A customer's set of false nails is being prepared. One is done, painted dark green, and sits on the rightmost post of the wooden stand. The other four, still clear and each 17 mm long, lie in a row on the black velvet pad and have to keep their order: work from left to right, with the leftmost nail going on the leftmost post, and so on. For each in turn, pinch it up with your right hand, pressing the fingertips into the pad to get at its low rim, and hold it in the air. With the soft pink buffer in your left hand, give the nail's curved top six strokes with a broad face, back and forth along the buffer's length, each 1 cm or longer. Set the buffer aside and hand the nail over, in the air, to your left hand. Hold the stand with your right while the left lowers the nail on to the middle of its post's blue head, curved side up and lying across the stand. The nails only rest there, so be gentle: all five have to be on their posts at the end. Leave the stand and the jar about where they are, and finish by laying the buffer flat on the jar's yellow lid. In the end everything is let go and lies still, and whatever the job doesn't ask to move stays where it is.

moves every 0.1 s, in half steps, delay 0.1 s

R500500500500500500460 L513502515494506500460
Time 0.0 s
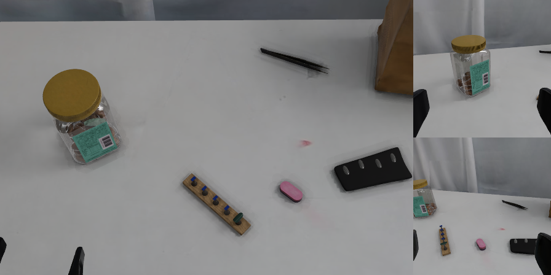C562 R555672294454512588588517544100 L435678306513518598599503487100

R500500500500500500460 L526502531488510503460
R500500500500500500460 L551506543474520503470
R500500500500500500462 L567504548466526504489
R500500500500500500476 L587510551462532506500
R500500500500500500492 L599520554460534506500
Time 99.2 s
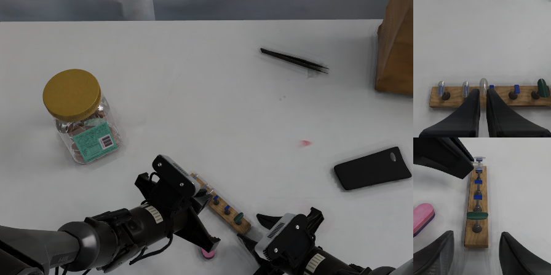C562 R504720327437548561570501571038 L487716338553566553571500430006

hold
hold
hold
hold
hold
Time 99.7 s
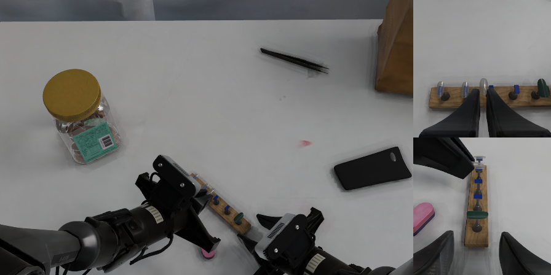C562 R504720327437548561570501571038 L487716338553566553571500429006

R496504504 L504506498
R492510506 L506510498
R492510506 L504508498
R494510506 L506508500
R494510506 L506510500
R494506504 L506510498
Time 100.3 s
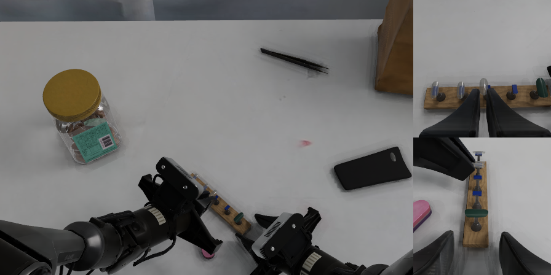C562 R504722328438549561570501571038 L488718338554566553570500429006

R494504504 L504504500
R494504506
R492500504
R494494504
R496492502
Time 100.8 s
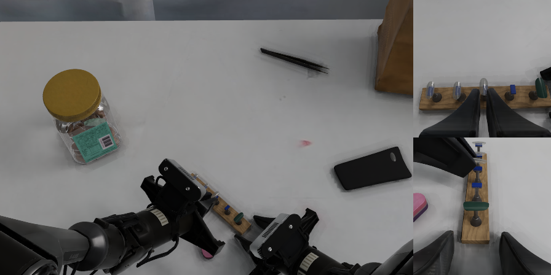C562 R503725328438550560570501571038 L489719337554566553570500429006

R496492502
R496492502
R496492502
R496492502
R498496502
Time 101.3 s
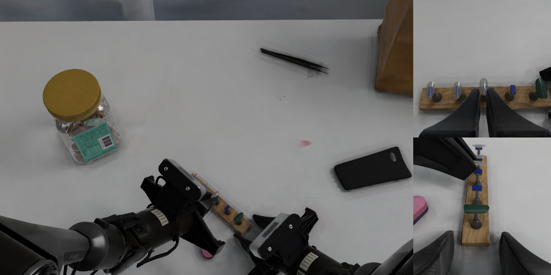C562 R503725328438549561570501571038 L489719337554566553571500429006

hold
hold
hold
hold
R500500500500500500482 L500504498
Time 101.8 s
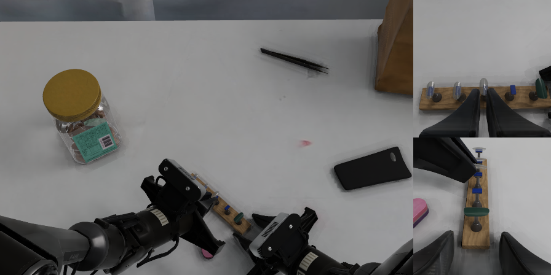C562 R503724328437549561570501571038 L489719337554566553571500429006

R500500500500500500482 L502508496
R500500500500500500492 L502508496
L500504496
L498502498
L498502496
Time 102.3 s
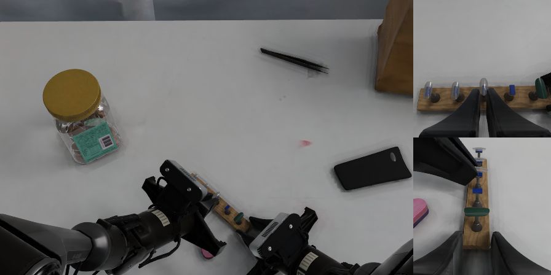C562 R503724328437549561570501571024 L490719337554565554571500429006

L498502496
L498502496
L498502498
L498502496
L498502498
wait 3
L500504500
L500506500
L500506500
L498506500
L498504500
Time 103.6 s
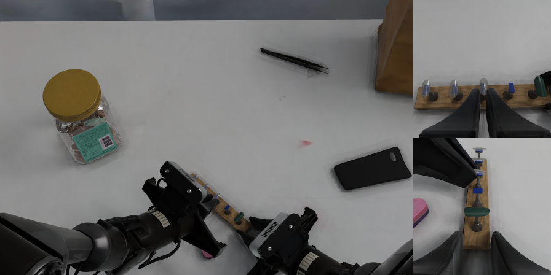C562 R503724328437549561570501571024 L490720337554565553570500429006

hold
hold
hold
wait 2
L500502500500500500511
L500502500500500500511
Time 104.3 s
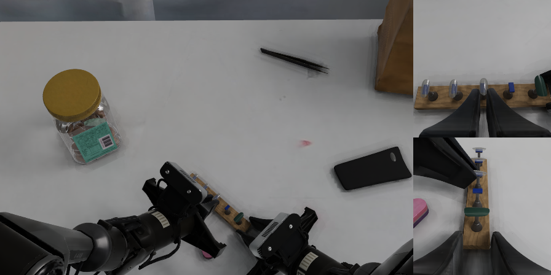C562 R503724328437549561570501571024 L490720337554565553570500429006

L500502500500500500506
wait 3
L498494498
L496490496
L489482491
L487476485
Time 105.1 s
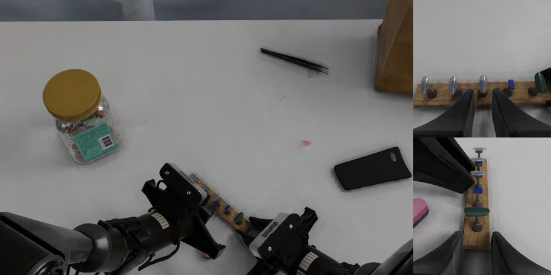C562 R503724328437549561570501571024 L489720336554565553571500429016

L489482487
L492490492
L496496496
L496498498
L496498498
